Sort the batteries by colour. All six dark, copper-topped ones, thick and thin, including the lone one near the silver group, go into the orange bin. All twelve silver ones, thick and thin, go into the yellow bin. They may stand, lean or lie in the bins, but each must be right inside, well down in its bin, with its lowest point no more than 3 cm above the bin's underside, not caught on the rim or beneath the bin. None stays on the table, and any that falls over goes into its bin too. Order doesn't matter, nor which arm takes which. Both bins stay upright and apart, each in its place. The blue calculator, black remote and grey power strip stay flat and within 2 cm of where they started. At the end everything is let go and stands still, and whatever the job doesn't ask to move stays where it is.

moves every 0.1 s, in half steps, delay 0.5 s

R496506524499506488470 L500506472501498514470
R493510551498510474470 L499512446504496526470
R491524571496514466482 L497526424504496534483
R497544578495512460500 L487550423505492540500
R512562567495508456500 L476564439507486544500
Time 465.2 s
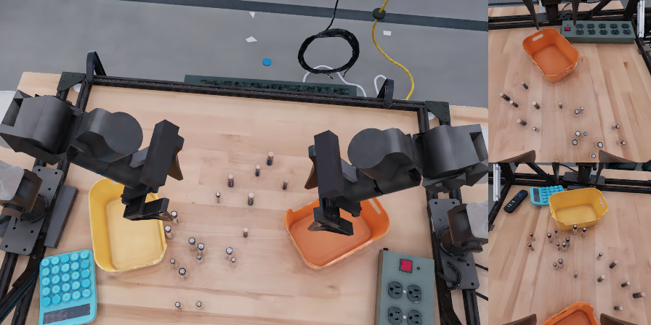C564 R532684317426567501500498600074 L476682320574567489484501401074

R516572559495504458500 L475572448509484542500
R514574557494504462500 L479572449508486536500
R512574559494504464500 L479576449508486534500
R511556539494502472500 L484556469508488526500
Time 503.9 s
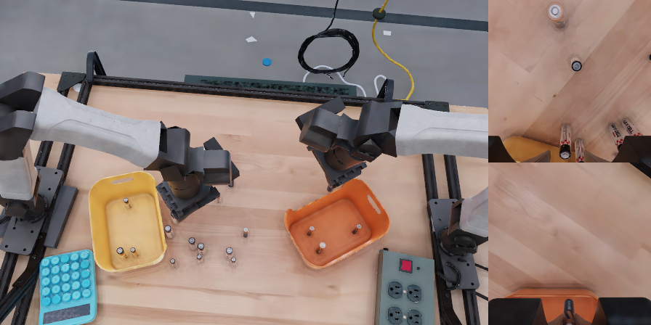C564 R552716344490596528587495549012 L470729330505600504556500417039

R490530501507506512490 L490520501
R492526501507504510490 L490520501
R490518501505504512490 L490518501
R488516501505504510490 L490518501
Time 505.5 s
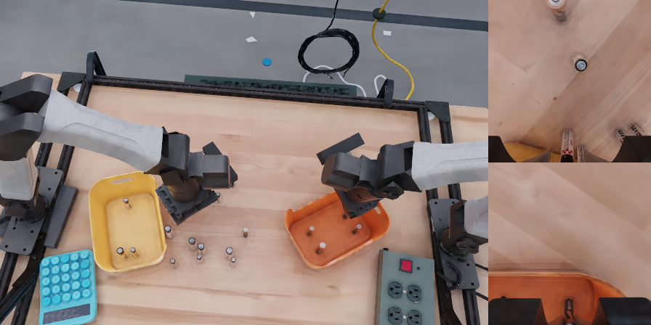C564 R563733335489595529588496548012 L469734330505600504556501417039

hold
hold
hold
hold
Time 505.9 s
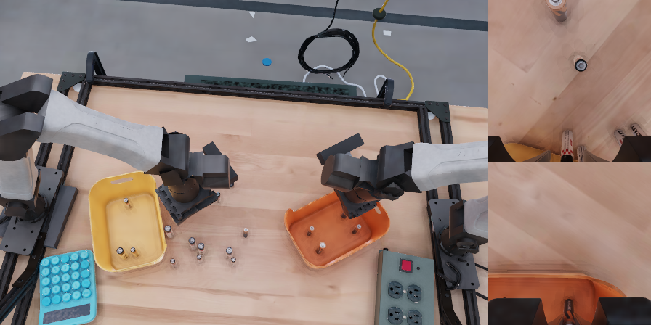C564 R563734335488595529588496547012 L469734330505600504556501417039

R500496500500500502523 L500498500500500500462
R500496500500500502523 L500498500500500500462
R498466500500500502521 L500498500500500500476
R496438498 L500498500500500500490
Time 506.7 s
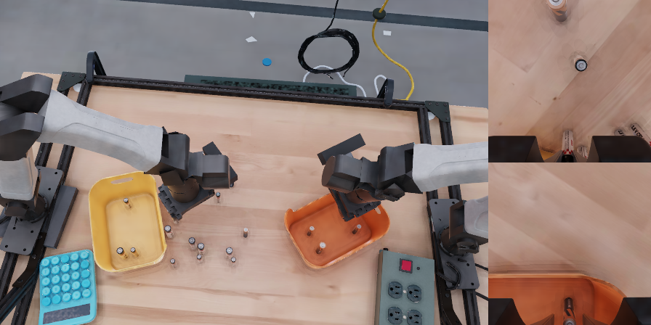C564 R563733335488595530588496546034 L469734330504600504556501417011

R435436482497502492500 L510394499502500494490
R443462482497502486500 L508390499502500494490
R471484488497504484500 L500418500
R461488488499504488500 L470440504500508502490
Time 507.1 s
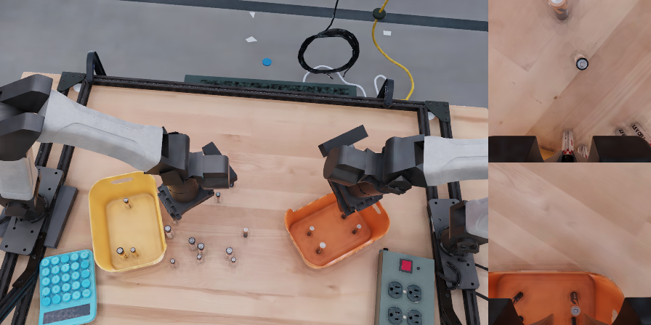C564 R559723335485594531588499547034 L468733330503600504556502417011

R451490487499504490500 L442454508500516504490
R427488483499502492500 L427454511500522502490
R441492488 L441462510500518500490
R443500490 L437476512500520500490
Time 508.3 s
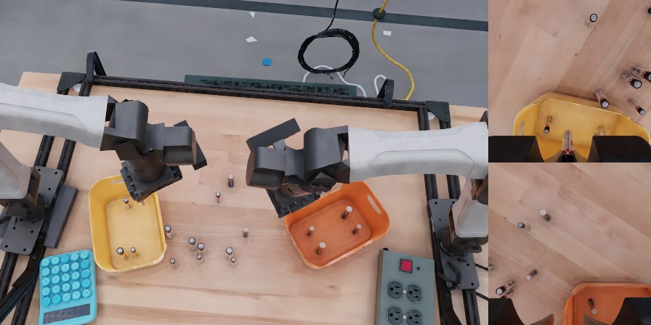C564 R525710328485594530588499547034 L452712333504600504544502410011

R467564492500502494500 L474542508500520496490
R462574494 L472558508500518496490
R464564496 L486544507500514494490
R472558498 L506538506499510490490
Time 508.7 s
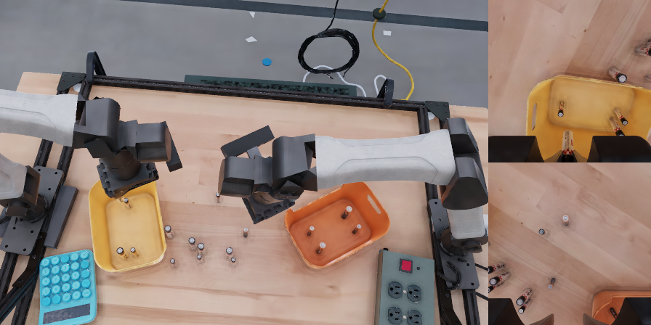C564 R514713326485594530588499547034 L441713335504600503536502407011

R480548499 L520534503499508488490
R488548499 L520538503499506488490
R496552500 L516534503499504492490
R496546500 L514530503500502494490
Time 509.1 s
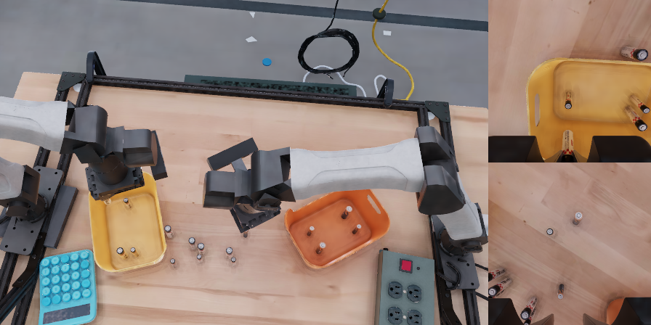C564 R509722324489595530588495547034 L433720336501600503529502404011

R494540500 L514526501500502494490
R494538500 L512524501
R496538500 L510522501
R500538500 L510520501
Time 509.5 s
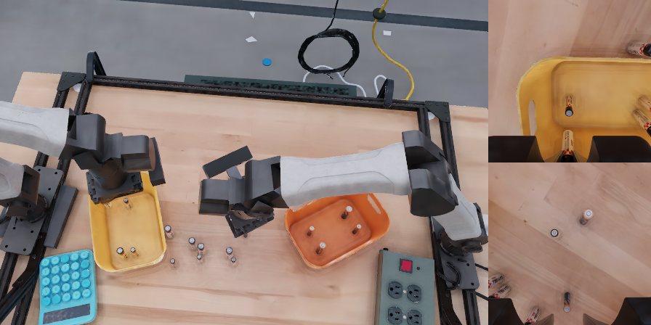C564 R507728324488595530589497546034 L432725336503600502526501403011

R500540500 L510520501
R502538500 L508516501
R502532500 L508512501
R502528500 L508506501
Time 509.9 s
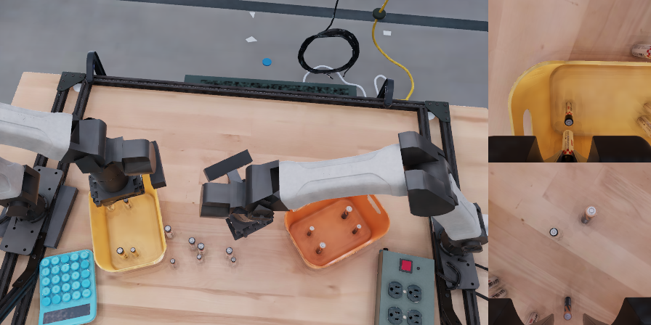C564 R507732324487594530589498546034 L433729336505600502526501403011

R504526500502500494500 L506504502
R506528500502500494500 L506504500
R506528500500500494500 L504504500
R506524500500500494500 L504504500
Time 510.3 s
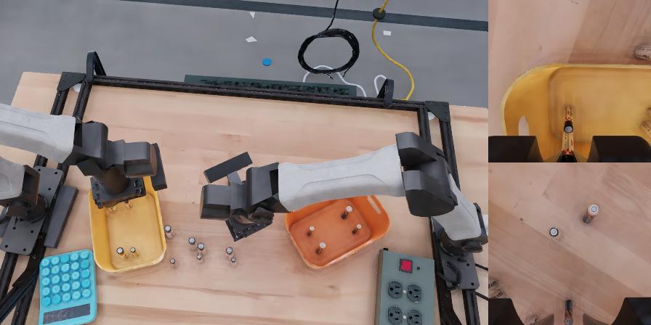C564 R506734324486594530589498546034 L433731336505600503526501403011

R504514502
hold
hold
R498496500
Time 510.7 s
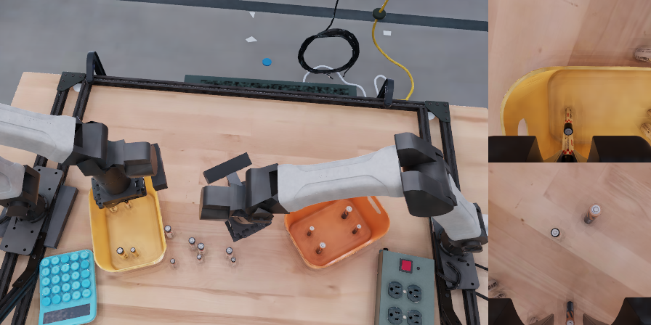C564 R506735324486594531589498546034 L433732336506600502526501403011

R498496500
R498496500
hold
hold
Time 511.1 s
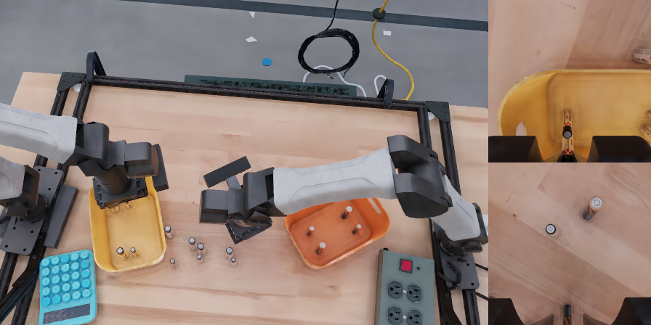C564 R507738324488594531588496546034 L434732336506600502525500403011

hold
R498496500
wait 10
R500498500500500500466 L500498500500500500524
R500498500500500500466 L500498500500500500524
R500498500500500500480 L504468502502494498522
R502500500500500500493 L510440501502488498500
R504472500500502500493 L538408506506478494500
R508442499500502500493 L569388508507468488500
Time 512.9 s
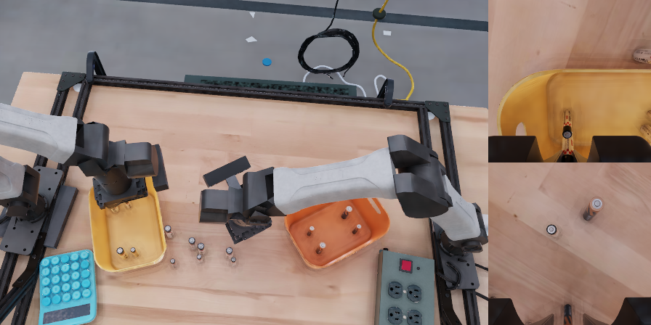C564 R507737324488594531588496546027 L434732336506600502525500403012

R518416499500506500493 L581404511509462487500
R526400498500508502493 L573430511510460493500
R538396498500510502493 L559456510508462499500
R554400497500512502493 L559466510508464499500
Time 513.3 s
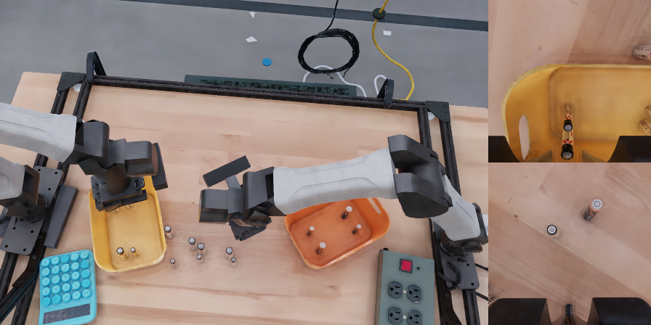C564 R507737324488594531588496546008 L433730336504600502526501403035

R566408496500512502493 L571468509510464495500
R572422495502514500493 L577470511509464491500
R588442494502514498493 L581478511511464491500
R598462494502516496493 L583482511511464491500
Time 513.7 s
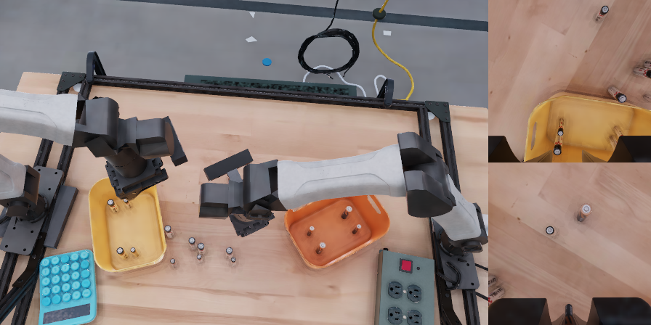C564 R509728324490595531589495544008 L448715337513599506542500409035

R602474493502516496493 L583486509511464491500
R598486496504516498493 L585492509511464489500
R592494496504518500493 L587498506511464489500
R586502496504516502493 L583500507509466489500
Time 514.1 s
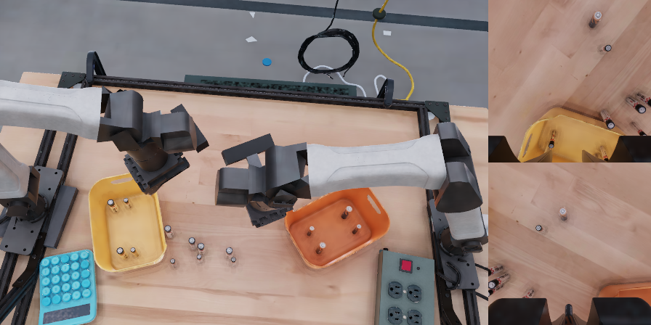C564 R516714323489595530592498539008 L459711339512599511557502418035

R580520497504518502493 L583510507509466489500
R576534497504518504493 L583518507511466489500
R566540498504516506493 L580522505511466487500
R554552499503514508493 L568538504511468487500
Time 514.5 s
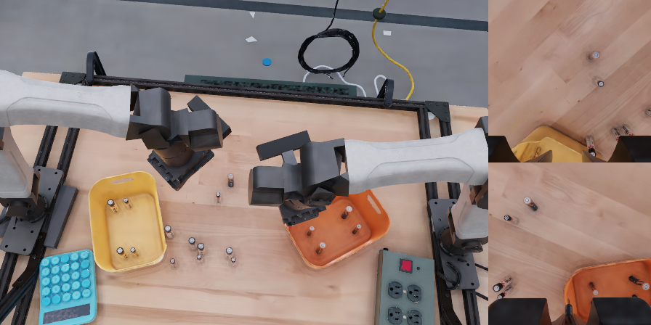C564 R531710322494595531595496532008 L472711341513598518570504429035

R540560499503514510493 L556550502509470485500
R530562500503512510493 L550554503509474485500
R514546499503510510493 L540544501507480488500
R500540500505506512493 L526544498507488492500
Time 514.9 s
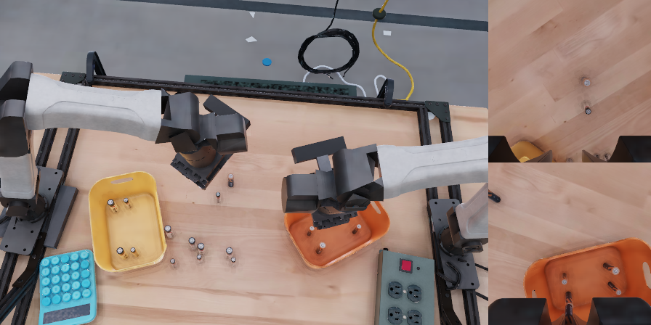C564 R544712321498595531597493525008 L482714342512597522580504439035

R492536501503504514493 L518542497506494494500
R496538500503504512493 L512540495506496494500
R500534502503504510493 L512538495504498496500
R498526502503502508493 L512534495504498496500
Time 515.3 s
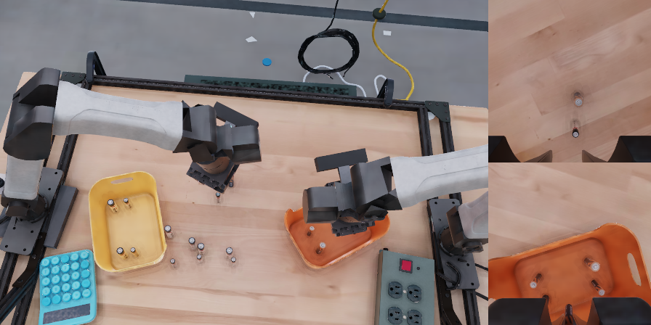C564 R556723321503595532598491518008 L491723343512595528588503453035

R498522502505502508493 L514526497504500494500
R498520502504502506493 L512524497504500494500
R502522502504502506493 L512522495
R504524502 L512522495
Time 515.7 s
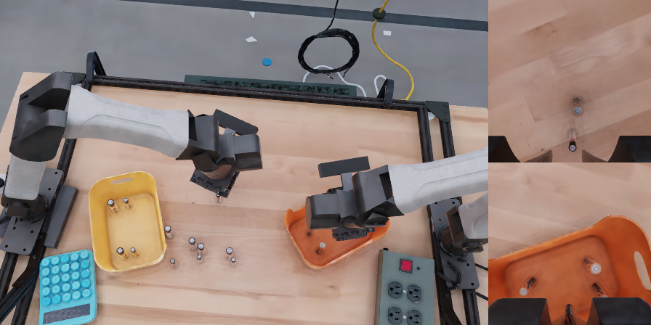C564 R557729321502595532599493515008 L491729343511595529590503456035

R506524504 L512520495
R504518504 L508516495
R500512504 L508512495
R500508504 L508508495
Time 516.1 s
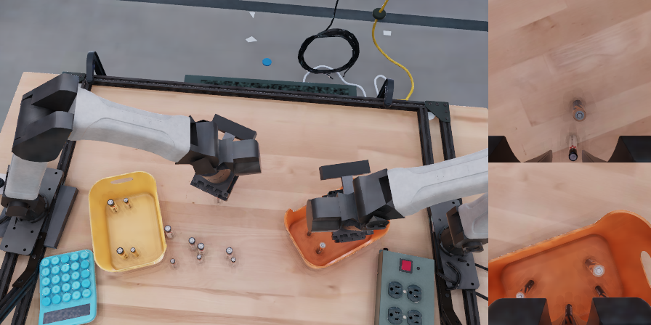C564 R557732320500595532599495514008 L491733343512595529590502457035

R502508504 L508506495
R504508504 L506506496
R504508504 L506508496
R506508502 L504506496
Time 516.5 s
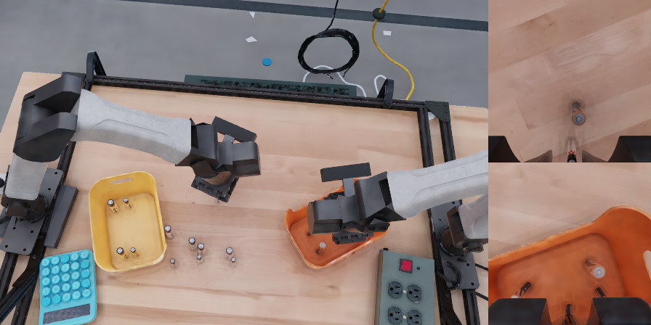C564 R557734320500595532599496514008 L492735343513595529590501457035

R504504502 L502504498
hold
hold
hold
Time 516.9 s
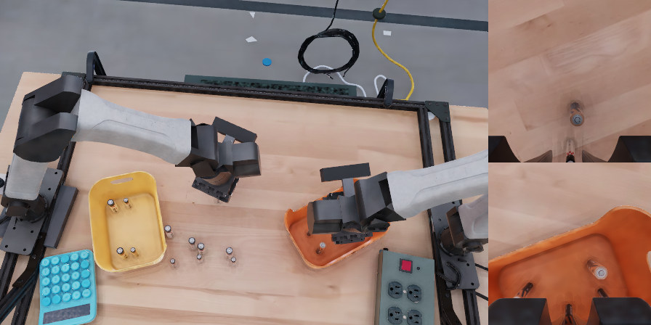C564 R557734321499595532599497514008 L492735343514594530590501456035

hold
hold
R500498500498500500531 L500500500500500502466
R500498500498500500531 L500498500500500500466
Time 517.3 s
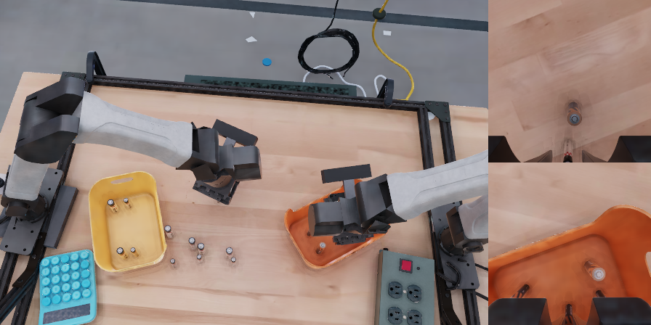C564 R558735321499594534599496514008 L493736343514594531590501456035

R500470500498498500527 L500498500500500500480
R500444500498498500505 L500500500500500500493
R481418509498486500500 L494468494500510500493
R459402519498476500500 L487438489500520500493
R444418532500468498500 L475420478500532500493
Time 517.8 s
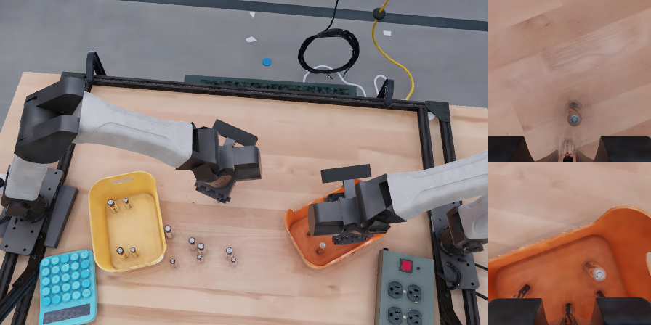C564 R557735321499594534599496514011 L493736343514594531590501456020

R442440540500464494500 L466404468498540498493
R458470535499466488500 L470408466498540494493
R456484535497464484500 L457426461498542496493
R448486537497462486500 L445448459498544502493
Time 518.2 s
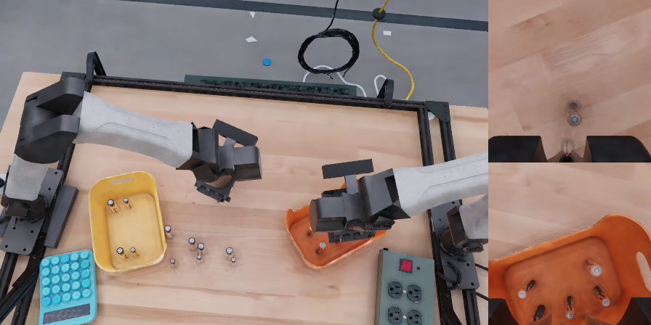C564 R555728321497594534599498516039 L492736343513594531590502456008

R444486536497466490500 L443462462496540504493
R438488538498464494500 L445464457496540502493
R434494538498464494500 L445462457496542500493
R436496536496466494500 L451464459496540498493
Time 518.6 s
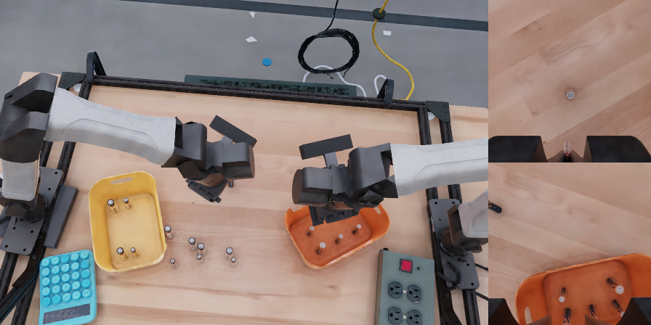C564 R545717327489593534596500529039 L489725339520594529582501442008

R430500541496466496500 L451468457496542498493
R428504541496464496500 L449472455496542496493
R434504538498466496500 L451478459496538498493
R430510541498466496500 L455480457496540496493
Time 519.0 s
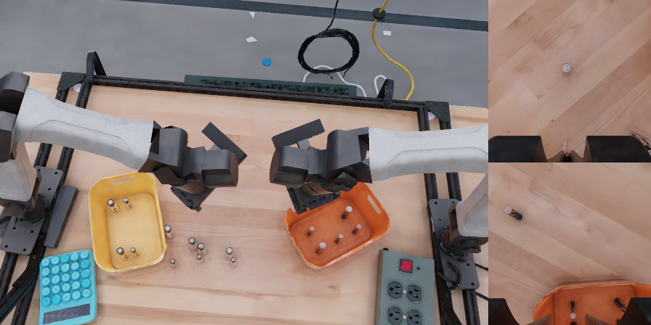C564 R535715333487594533591498542039 L481721333522594525570503428008

R430514541498464496500 L459484457496540494493
R434516538496468496500 L459488461496538494493
R436526540496466494500 L461490458496540494493
R439532542495464492500 L467494460495540492493
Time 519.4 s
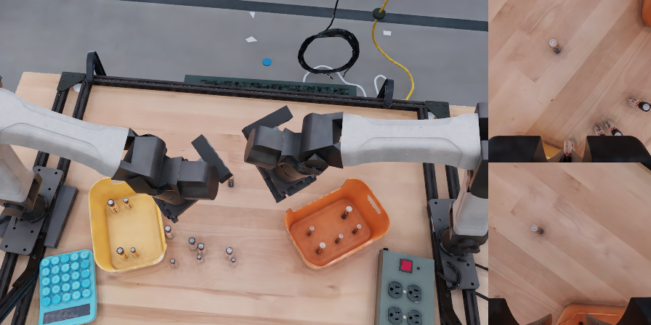C564 R524714339484594530584497554039 L472719327525595520555503416008

R444532538497466492500 L471496462495538492493
R448548535497464492500 L476508465494540494493
R458558533495464492500 L482516469494540494493
R464560528495466492500 L486518473493538492493
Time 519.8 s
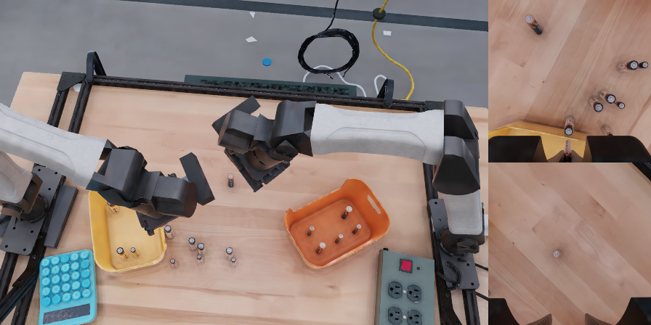C564 R512715345479594528576498565039 L464719321527595515539504408008

R477562521496474494500 L495524478493528492493
R489554515498482496500 L505524484493518490493
R495546508498486498500 L513524487493510488493
R496546506498490498500 L513522489493508490493
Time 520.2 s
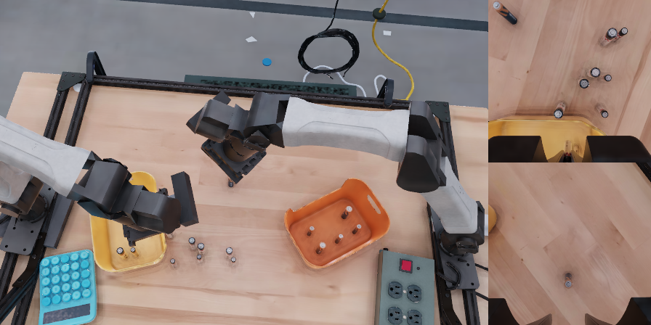C564 R502720351475594525565497576039 L458721316529595510522504402008

R498544506498492498500 L511520489493506490493
R496540506498494500500 L511518489495506492493
R496536506498494500500 L509516489496506494493
R498532506496494500500 L509516491496506496493
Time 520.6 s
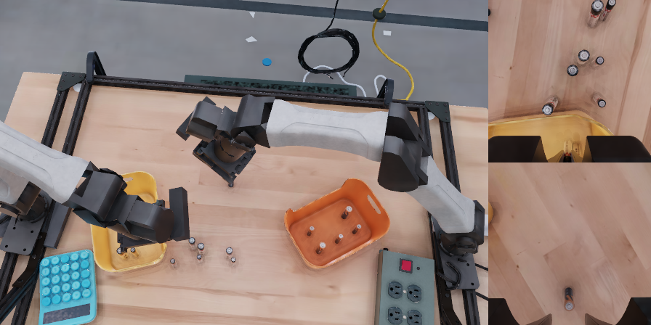C564 R499727353475594522557496582039 L455727315529595506511503401008

R496530506 L507514492496506496493
R498530506 L506516494496506496493
R499526508 L504510494496506496493
R501522508 L504504494496504496493
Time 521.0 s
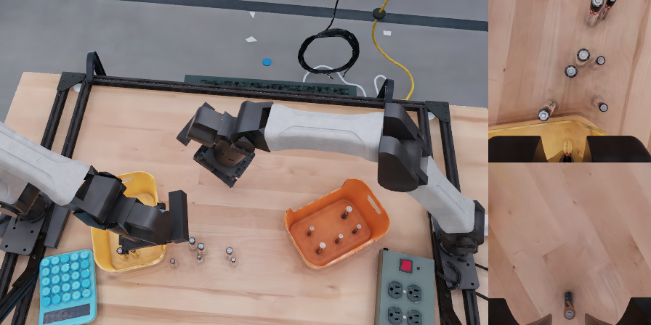C564 R499731353475594521555496583039 L455731314531595505510502401008

R501518508 L506500494496504498493
R503518508 L506498494496504498493
R503518508 L504498494
R505518508 L503496492496504498493
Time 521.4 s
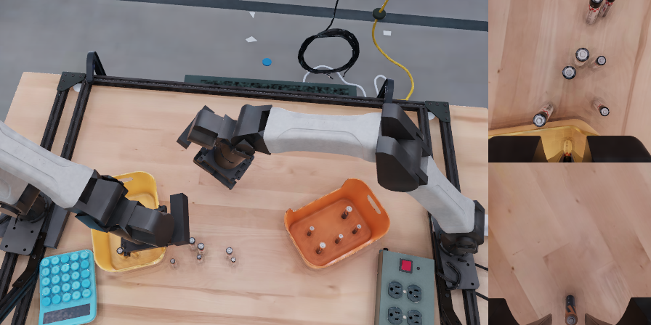C564 R498733353474594521554497584039 L455734314532595505510502400008

R505518508 L504496494
R504518504 L504496496
R504516500 L504496498
R502510496 L502496498
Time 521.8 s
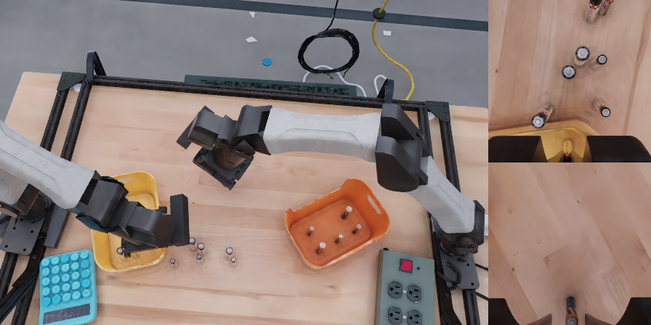C564 R498733353473594520554497584039 L455735314532595505509502400008

R500504496 L502496500
L502496500
L502496500
L502496500
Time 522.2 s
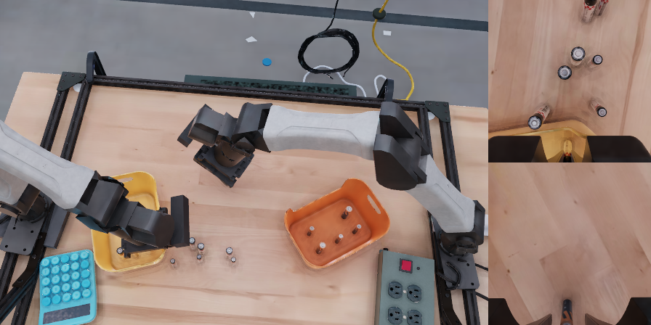C564 R498735354473594519553498585039 L456735313532595503508500400008

L502496500
L502496500
L502496500
L502496500
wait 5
R500496500500500500461 L502498500500500500527
R500496500500500500461 L502498500500500500527
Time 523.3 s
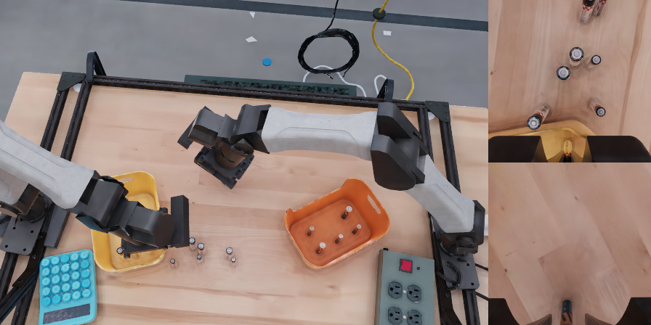C564 R499736354474595519553498585039 L456734313533594503507500400008

R500498500500500500476 L502478500502502502524
R500498500502500500489 L502460498502506504500
R506468498502504500489 L506442498503510508500
R510436497502508500489 L502436498503514512500
R526414492502512500490 L496446498503518518500
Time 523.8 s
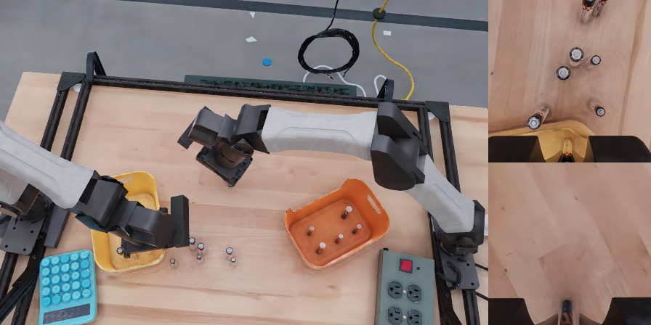C564 R499736354474595519553498585018 L456734313533594503507500400021

R537400486502516502490 L488460499505520522500
R551398479502518502490 L482476499508520528500
R564400470502520504490 L482490499508520530500
R574414463502522502490 L484496499508518530500
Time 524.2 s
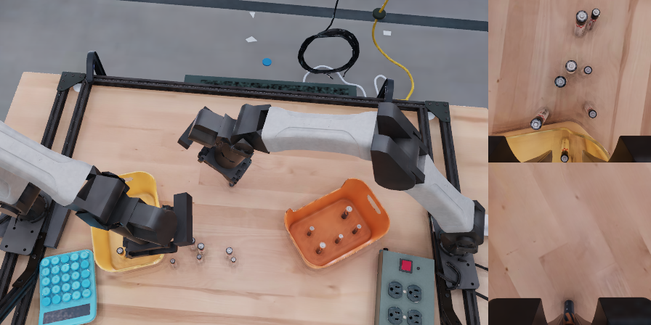C564 R499735354475595518553498585012 L459727312534594502505500400035

R584428459502524500490 L486496499506518528500
R586446458502524500490 L492498497506520528500
R588458458502524502490 L494500496506520526500
R588462460502526504490 L496504494506520526500
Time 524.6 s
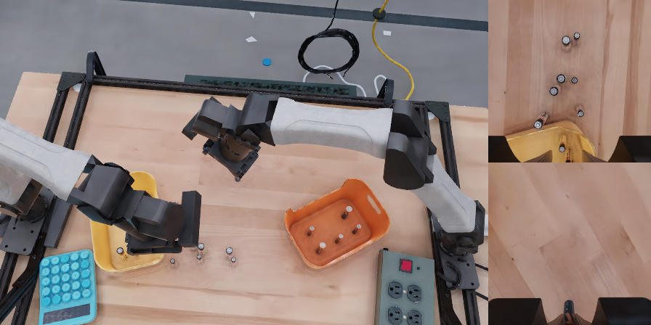C564 R503725353477595520558497581012 L462717311532595500497501400035

R556468474502520506490 L490508499505514522500
R552474475505520508490 L490510499505514522500
R558484472505522508490 L492510497505516522500
R578492463504524506490 L500510494506518524500
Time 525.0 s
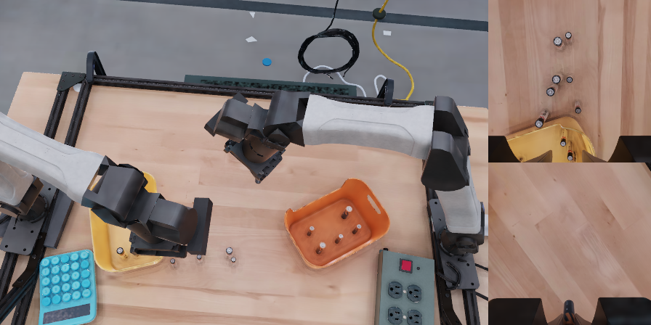C564 R515716347480595522565497576012 L463714310524597500489503401035

R580496461502526506490 L503512490504520524500
R572502463505526510490 L501516490504520524500
R566510468505526510490 L497518492506520524500
R560528472505526510490 L495520492506520524500
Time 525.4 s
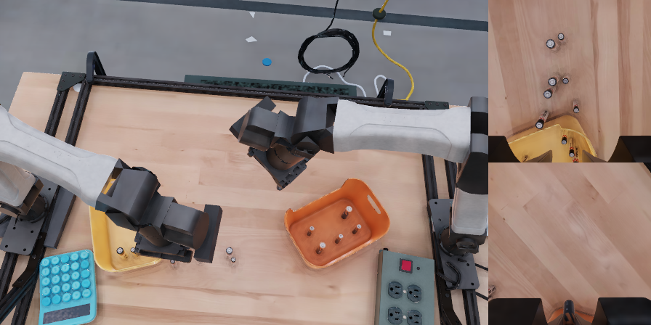C564 R526713342482596524572496569012 L465712309517598500482503402035

R554540474505526510490 L497522492506520524500
R545546479505526512490 L498522494504518524500
R527532486505520512490 L494522496503514520500
R506528494505516514490 L490524499503514518500
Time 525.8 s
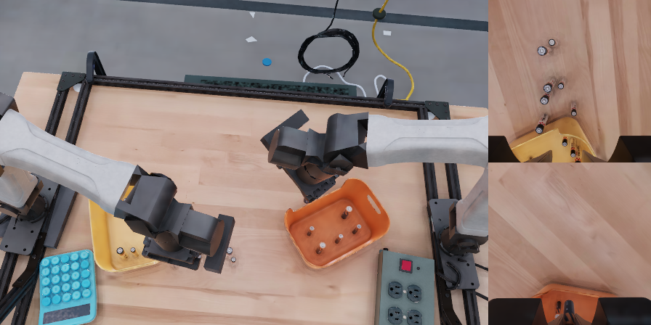C564 R540715335487596526578494562012 L468712308511599500474503403035

R492526501505512516490 L488524499503512518500
R492530501505510516490 L492526497503512516500
R498528500503508512490 L494526494503510516500
R496522500503506512490 L494524496503508514500
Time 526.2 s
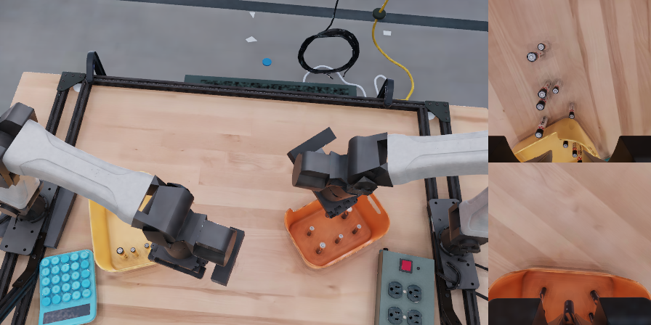C564 R551723330492596527584492554012 L470713307504600501466503406035

R494516500503504512490 L494522496503508512500
R494514500503504510490 L494522498503506512500
R496514500505504508490 L494522498503506512500
R498514500503504508490 L494524496503506512500
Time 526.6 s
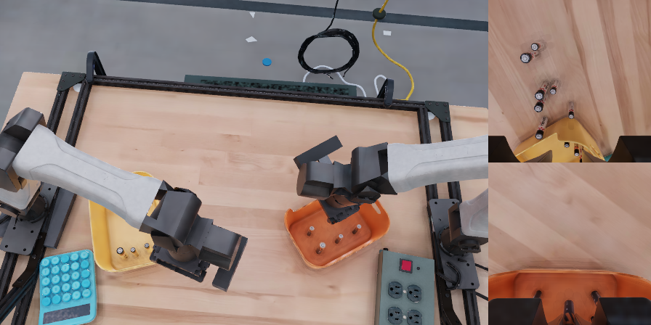C564 R553728330492596528587493549012 L469714307500600502462502408035

R502518500502504506490 L494524496503506512500
R504514500 L494520496501504510500
R502508500 L494518498501504510500
R500504500 L494518498501502510500
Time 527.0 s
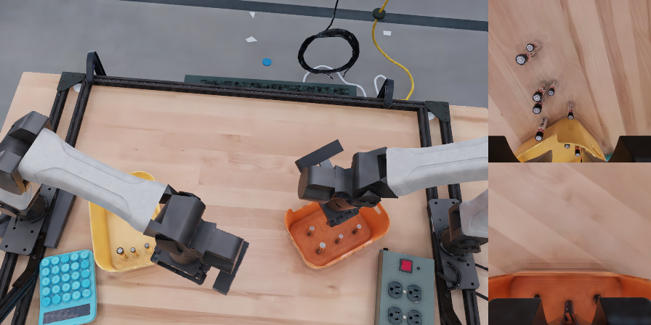C564 R553731330490595529587495548012 L470715307498600503459502409035

R500504500 L494518498501502508500
R502504500 L494516498503502508500
L494510500
L496504500
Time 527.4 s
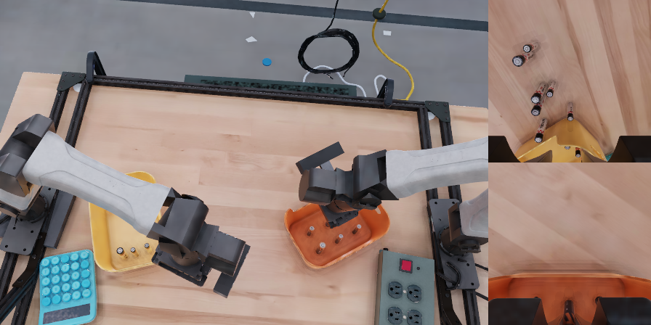C564 R553733329489595529588496548012 L470715306497600503458501409035

hold
R498496500
R498496500
R500496500
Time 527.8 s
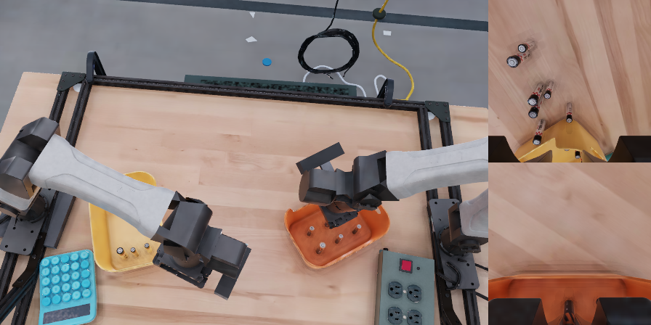C564 R553734329489595529588496547012 L469717306494600503457500410035

hold
hold
hold
hold
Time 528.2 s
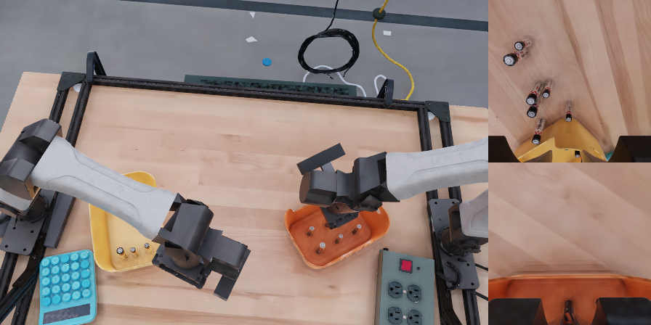C564 R553734329488595530588496546012 L469718306493600504457500410035

hold
R500500500500500500521 L500532498
R500498500500500500521 L502560496
R500498500500500500520 L502562496
